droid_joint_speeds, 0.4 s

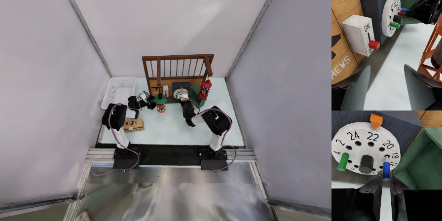R joints 36 106 37 67 34 -18, 423 -128 138, 100 3 -3, 4 -94 33, 11. L joints -9 108 39 69 54 1, 391 106 141, 45 -89 1, -89 -45 -1, 60. Camera -180 7 961, 50 2 -86, 1 -100 -2

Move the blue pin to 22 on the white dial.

[0.00, 0.00, 0.00, 0.00, 0.00, 0.00, 1.00, 0.00, 0.00, 0.00, 0.00, 0.00, 0.00, 0.29]
